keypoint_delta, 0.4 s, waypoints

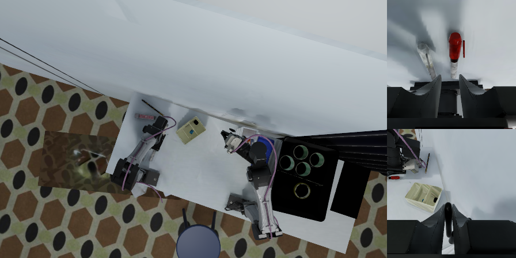R 123 1104 49, -75 29 59, 55 -22 81, 10. L -232 1425 -20, -9 98 -18, 92 1 -38, 28. Camera 1471, -1 100 6, 100 1 0

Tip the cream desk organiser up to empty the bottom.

R501500501504498506492503489 L506449473546499564559505570
